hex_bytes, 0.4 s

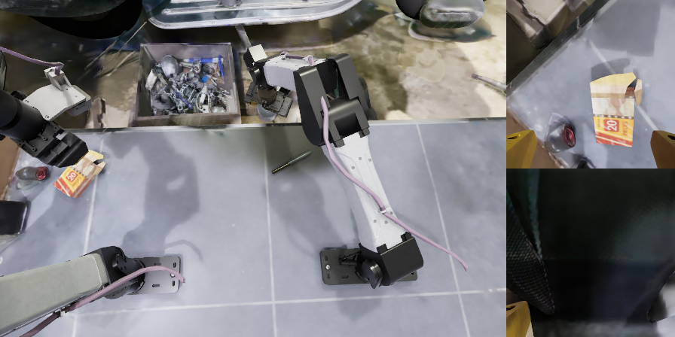R 66 719 448, 11 97 21, 92 -2 -39, 93. L -371 437 195, -14 98 13, 80 19 -57, 78. Camera 719, 2 95 30, 100 -2 0

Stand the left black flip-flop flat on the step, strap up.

7FA7FC7FE80D7F77FA01181A7ED7C283485E80D2B9
